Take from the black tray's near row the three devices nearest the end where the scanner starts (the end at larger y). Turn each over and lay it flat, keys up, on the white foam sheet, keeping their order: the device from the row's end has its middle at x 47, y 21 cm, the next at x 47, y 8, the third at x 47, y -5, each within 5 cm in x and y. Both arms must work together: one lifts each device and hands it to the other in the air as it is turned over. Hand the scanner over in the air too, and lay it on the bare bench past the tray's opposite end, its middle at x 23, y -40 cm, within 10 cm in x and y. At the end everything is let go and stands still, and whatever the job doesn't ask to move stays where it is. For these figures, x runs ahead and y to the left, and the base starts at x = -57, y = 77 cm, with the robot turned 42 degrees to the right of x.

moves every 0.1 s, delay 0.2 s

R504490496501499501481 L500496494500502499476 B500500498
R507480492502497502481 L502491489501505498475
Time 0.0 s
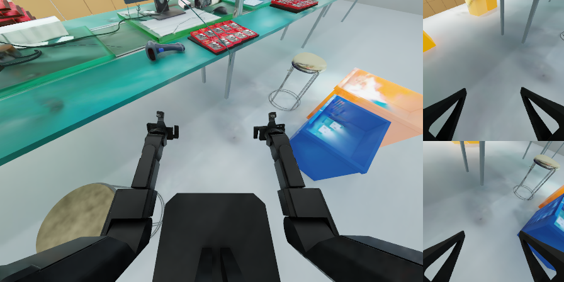C560 R575633350509556583599484500099e581607232 L440631350493553584599514499099e432607231

R512468488504496502490 L499488485502506498487
R521465484505496501500 L496487485502505499500
R522463483505496501500 L495486486502505499500
R519463483505496501500 L497484484503506497500
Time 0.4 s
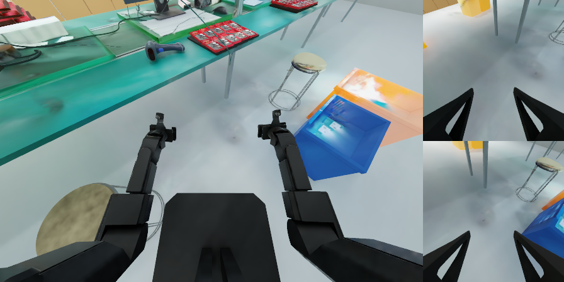C560 R576624347502553585599489505079e585606229 L442629345502553585599510491074e429606227

R517462484505495502500 L496483482502506498500
R517463483504495501500 L495483481502506498500
R519463484505496500500 L497479486502506498500
R517463484505496501500 L497479488501505500500
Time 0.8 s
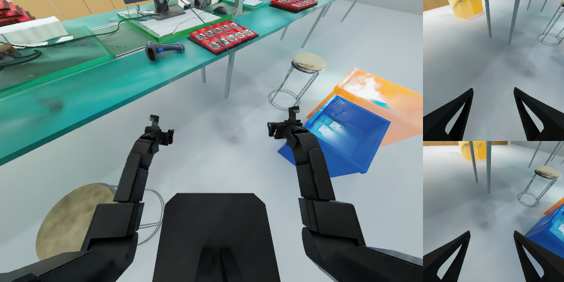C560 R582611341494548587599493510079e593603223 L443624338514551585598504481074e424604221

R516465483504496501500 L499477490502505499500
R519458481505494502500 L500473489501505499500
R521451478506493502500 L499470488500505500500
R520448479505494499500 L501462491501505500500
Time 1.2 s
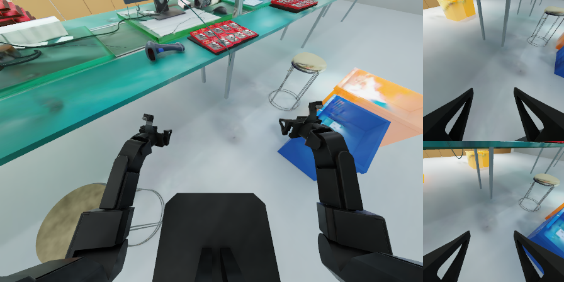C560 R587598335484542589599500517079e601599218 L443617334522552582597501474074e419602218

R511448480503493499500 L501461493500505500500
R498448484500492498500 L503457499500504501500
R494448485497492495500 L502454504500502503500
R482445490496491494500 L505447509501502502500
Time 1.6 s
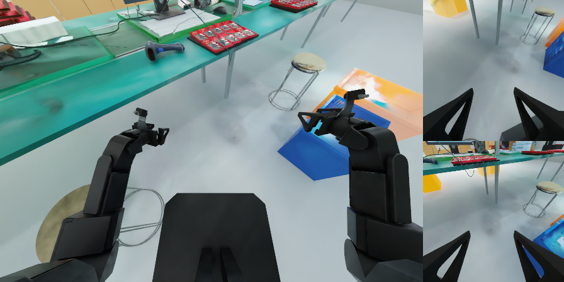C560 R592580328476541588597502526079e611592217 L444606329528557577595498468074e415600220

R476440495496490492500 L505448508501503502500
R466441496495488492500 L505451507501503503500
R463446495492489491500 L505453506500502503500
R462446494492488492500e537442559 L506453506500503502500
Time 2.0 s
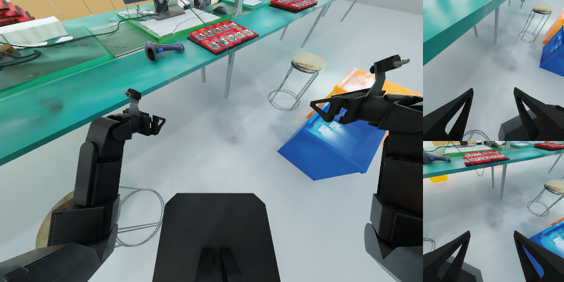C560 R585561325470554579594501535079e622582229 L445589331527561574594499466074e411598230

R463446494493488492500e539426557 L507454507500504502500e477478538
R471452492491489487500 L502458509500503503500e470471537
R466451493491488490500 L499462509499503505500
R475460494492491490500e519405531 L499470510499502503500
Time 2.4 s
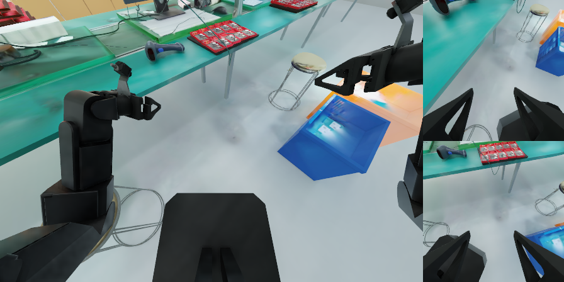C560 R570540323462567564587502549079e634558251 L446573334529564571593499463074e406592243

R484467495494494491500e510420520 L499475511499502501500e477471523
R485475497492495493500 L497481510498502501500e471465518
R484473499492496494500 L487485513498501505500
R483469500493495495500e492438514 L488487516498501502500
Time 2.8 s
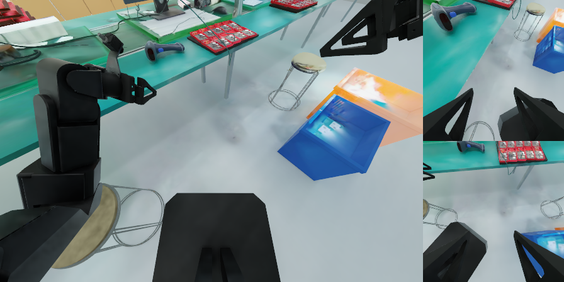C560 R559526320463578551580500559079e638526264 L446563337530567568592500460074e399583253

R481470499493494494500e488439512 L488490517497501502500e481470513
R481470500493495494500 L487491518497500502500e477465511
R479470500492495495500 L479491518497499504500
R481472501492495496500 L483492518497500501500
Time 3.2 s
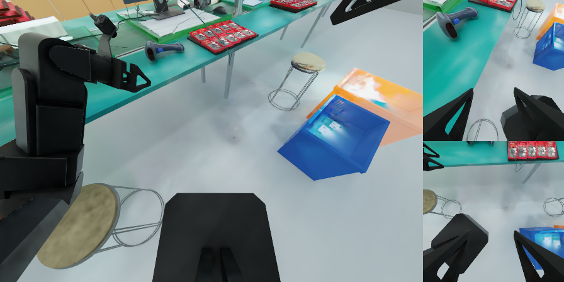C560 R552514319465585539576501565079e635503269 L442558342530570565591500458074e391572258

R489481502496498497500 L490497513e486474504
R492485502496499498500 L491498511498500501500e483471502
R491489499495497497500e489472497 L485499509498500504500
R490484501497497497500 L488497512
